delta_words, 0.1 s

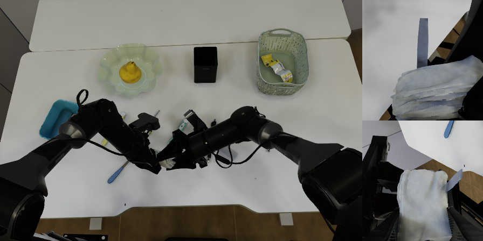R -70 723 215, -88 38 -27, 45 85 -28, 37. L -103 750 205, 46 83 -32, 64 -56 -53, 10. Camera 887, -4 91 41, 100 5 0

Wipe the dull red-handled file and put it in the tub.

R right 10 down 7 away 13 tipnear 1 cw 2 tipright 1 close 37 L right 0 tipaway 0 close 10
